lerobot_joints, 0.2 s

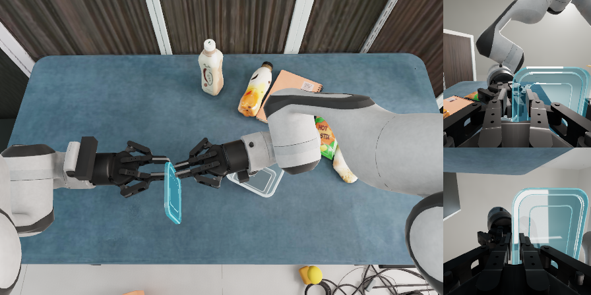R joints -24 39 37 -121 71 105 -14, 451 93 182, -28 96 0, -96 -28 0, 10. L joints 0 22 21 -134 -78 75 113, 443 139 214, 3 -100 2, -100 -3 0, 27. Camera 198 -20 873, 41 3 -91, 3 -100 -2
{"right_j1.pos": -23.9, "right_j2.pos": 38.8, "right_j3.pos": 37.0, "right_j4.pos": -120.7, "right_j5.pos": 70.6, "right_j6.pos": 105.1, "right_j7.pos": -13.9, "right_grip.pos": 12, "left_j1.pos": -0.4, "left_j2.pos": 22.2, "left_j3.pos": 20.7, "left_j4.pos": -134.1, "left_j5.pos": -77.8, "left_j6.pos": 75.1, "left_j7.pos": 112.5, "left_grip.pos": 32}

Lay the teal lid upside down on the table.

{"right_j1.pos": -23.9, "right_j2.pos": 38.8, "right_j3.pos": 37.0, "right_j4.pos": -120.7, "right_j5.pos": 70.6, "right_j6.pos": 105.1, "right_j7.pos": -13.9, "right_grip.pos": 0, "left_j1.pos": -1.4, "left_j2.pos": 21.8, "left_j3.pos": 20.0, "left_j4.pos": -134.8, "left_j5.pos": -79.5, "left_j6.pos": 77.1, "left_j7.pos": 112.8, "left_grip.pos": 32}
